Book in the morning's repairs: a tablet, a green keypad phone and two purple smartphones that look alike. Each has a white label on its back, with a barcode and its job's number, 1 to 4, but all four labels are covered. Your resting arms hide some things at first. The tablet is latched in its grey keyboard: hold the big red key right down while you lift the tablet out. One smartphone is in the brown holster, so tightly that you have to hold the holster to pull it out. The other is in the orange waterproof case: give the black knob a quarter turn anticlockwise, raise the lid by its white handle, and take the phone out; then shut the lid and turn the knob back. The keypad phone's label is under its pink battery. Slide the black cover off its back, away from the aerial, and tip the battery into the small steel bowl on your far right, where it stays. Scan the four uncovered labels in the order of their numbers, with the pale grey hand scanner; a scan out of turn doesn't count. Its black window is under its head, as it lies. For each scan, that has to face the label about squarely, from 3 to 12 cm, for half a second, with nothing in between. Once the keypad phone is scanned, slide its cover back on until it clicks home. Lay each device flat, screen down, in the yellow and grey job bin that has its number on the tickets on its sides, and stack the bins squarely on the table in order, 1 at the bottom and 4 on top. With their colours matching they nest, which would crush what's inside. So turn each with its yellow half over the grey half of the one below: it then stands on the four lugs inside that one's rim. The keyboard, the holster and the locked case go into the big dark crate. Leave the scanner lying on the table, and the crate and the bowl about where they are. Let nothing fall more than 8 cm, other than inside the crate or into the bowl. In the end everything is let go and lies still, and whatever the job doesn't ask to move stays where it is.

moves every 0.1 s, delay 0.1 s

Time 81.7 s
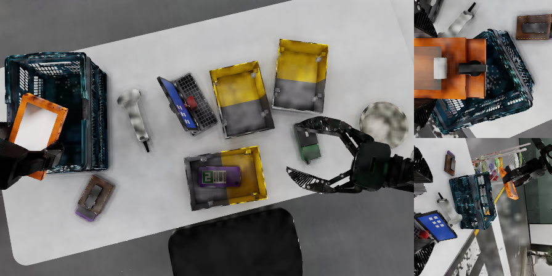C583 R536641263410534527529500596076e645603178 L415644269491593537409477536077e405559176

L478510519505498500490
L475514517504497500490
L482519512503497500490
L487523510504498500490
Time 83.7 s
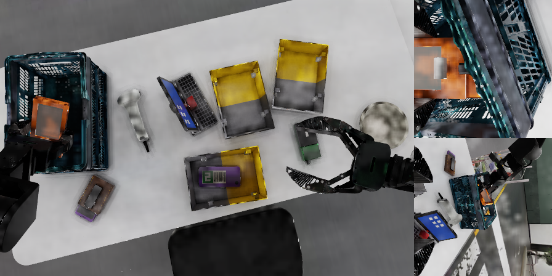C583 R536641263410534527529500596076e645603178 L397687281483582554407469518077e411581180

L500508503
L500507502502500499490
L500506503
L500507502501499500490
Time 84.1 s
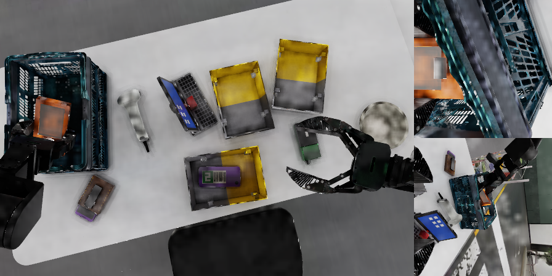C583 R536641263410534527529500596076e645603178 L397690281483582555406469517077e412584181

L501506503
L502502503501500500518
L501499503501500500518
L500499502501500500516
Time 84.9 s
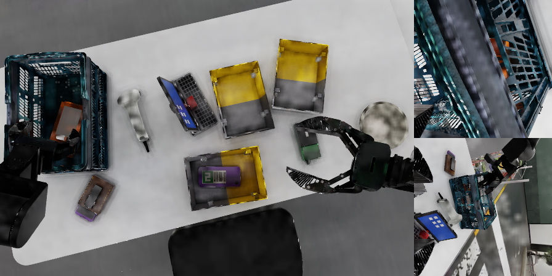C583 R536641263410534527529500596076e645603178 L397692282483581556406469516095e412584180

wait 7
L500478500
L501457499
L505446495499501498500
L511451488497503497500
L514458477496504497500
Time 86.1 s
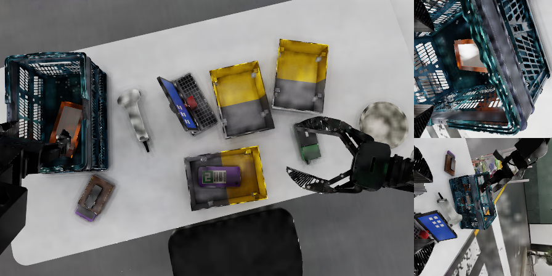C583 R536641263410534527529500596076e645603178 L397678278484583554406470517095e407577175

L517463471495505496500
L517474468495505496500
L516481470496504497500
L516487471496504497500
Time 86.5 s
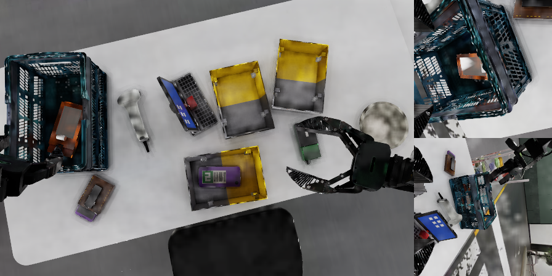C583 R536641263410534527529500596076e645603178 L402666266490587548406476524095e402568165

L516493471496504497500
L515498468495503497500
L515501466495503497500
L513511472495504497494
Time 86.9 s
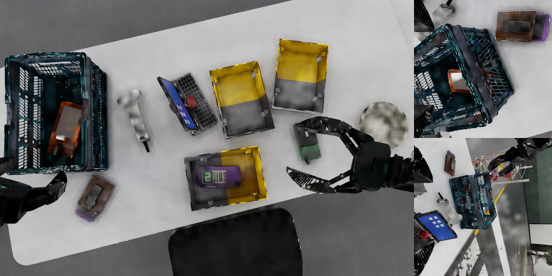C583 R536641263410534527529500596076e645603178 L407664253496590543406481529095e400566157

L512523475495504497494
L511526478495503497495
L509529479494503497500
L508532482495504497500
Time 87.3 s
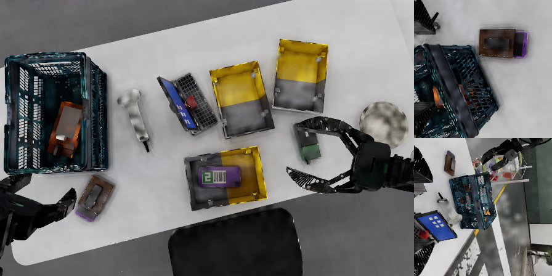C583 R536641263410534527529500596076e645603178 L411671244501593538407487535089e400567154

L507529485495503498500
L506530484494503498500
L507531486495503497500e503514505
L506532484495503497500e503515504
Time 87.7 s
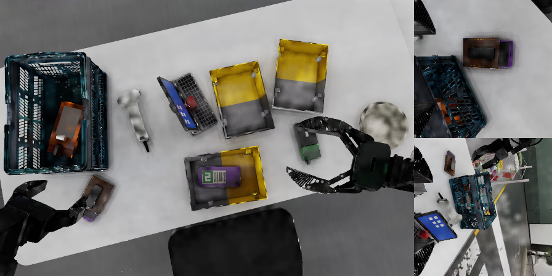C583 R536641263410534527529500596076e645603178 L414683239505595532409492540089e401570156

L505521490497502498500
L505516493498501498500
L505516493497501498500
L504517491497502499500
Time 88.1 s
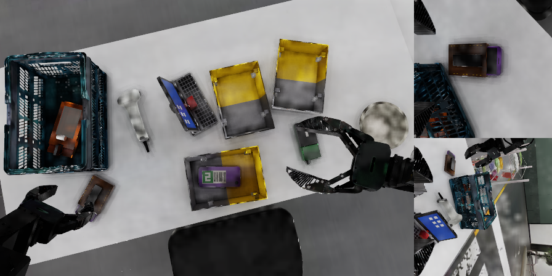C583 R536641263410534527529500596076e645603178 L415691235509596528409496542089e401574157

L503513494498502499500
L503512493
L503509495498501499500
L503508495
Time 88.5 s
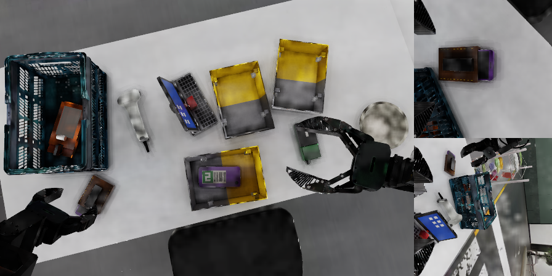C583 R536641263410534527529500596076e645603178 L416696233510596525410498544089e402576158

L503508497
L503509496498501499500
L503508496
L502504497
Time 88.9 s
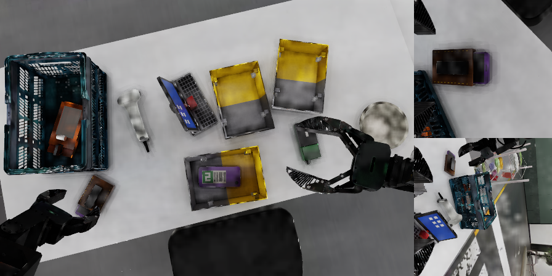C583 R536641263410534527529500596076e645603178 L416699232511597523411499545089e402577159

L502502498
hold
hold
L502500499
L502500499
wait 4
L502515503
L503526506
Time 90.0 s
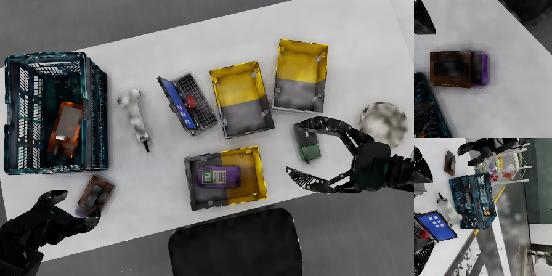C583 R536641263410534527529500596076e645603178 L417700232512597523411500545089e403578160

L502527503
L499522502
L499519502
L500517501
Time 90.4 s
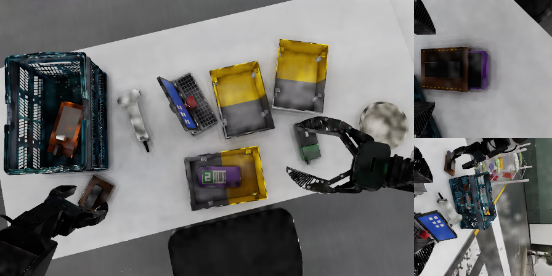C583 R536641263410534527529500596076e645603178 L418709234512597523411500545089e406583165

L499514500
L500511500
L499507500
L500506500
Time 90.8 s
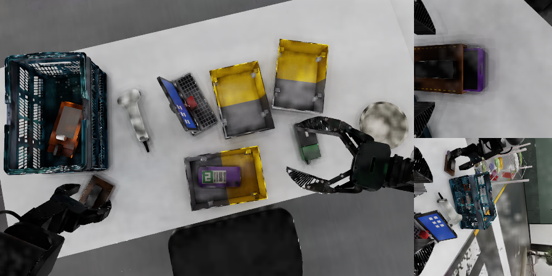C583 R536641263410534527529500596076e645603178 L418714235512597523411500545089e407586168

L500507501
L501508501
L500508500
L499506500
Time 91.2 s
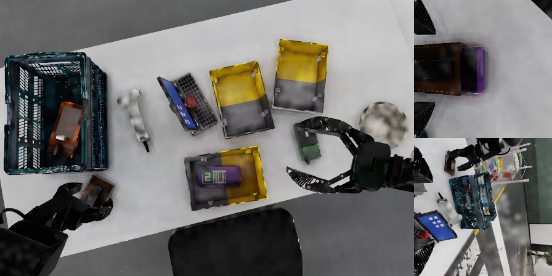C583 R536641263410534527529500596076e645603178 L419717236512597523411500545089e409587169

L499503499500499500460
L500501499500499500460
L500500499500500500460
L499500500500500500460
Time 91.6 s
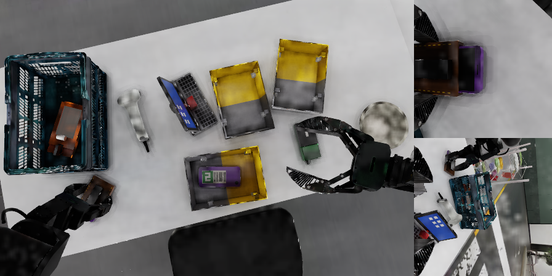C583 R536641263410534527529500596076e645603178 L419718235512597523410500545070e409588170

L499500500500500500460
L499500500500500500460
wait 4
R488501494493500503500 L502485500
R476502488486499505500 L504470499500499498490
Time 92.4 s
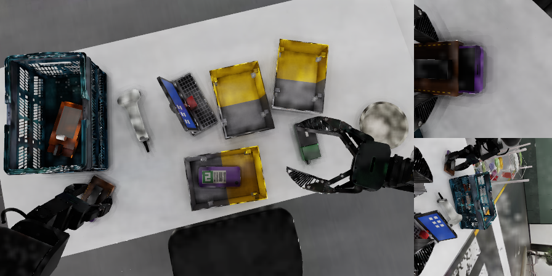C583 R536641263410534527529502596076e645604179 L419717235512597522411500545070e409588169

R480500491490498504500 L504475504
R481498492491498505500 L517484502500498492490
R477501489487498506500 L531488494498496486490
R482502491490498504500 L521491496499497489490
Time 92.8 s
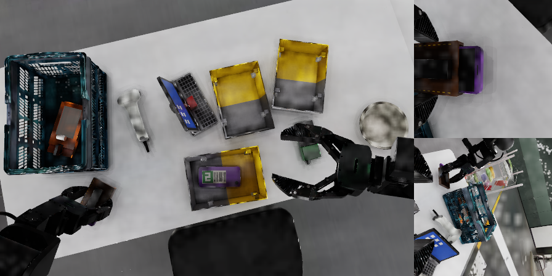C583 R527642259407531519527521594076e641608181 L424709234519596522410509542070e406584166

R483500492490498504500 L523492496499497489490
R480501490487498506500 L530490493499496486490
R483501492490499505500 L524492495499497489490
R481502491489499504500 L523490495498497488490
